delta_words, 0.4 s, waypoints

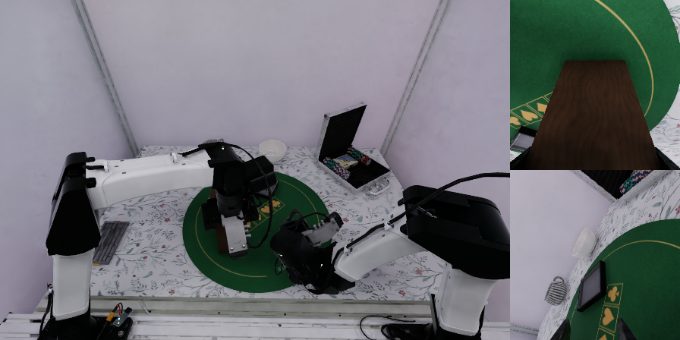R 120 547 436, 10 15 98, 52 84 -18, 37. L -68 520 399, -7 96 25, -97 -1 -25, 86. Camera 655, 0 65 76, 100 0 0

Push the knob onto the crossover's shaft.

R right 25 down 5 near 10 tipnear 9 ccw 4 tipright 19 open 1 L right 1 down 5 tipaway 0 close 14
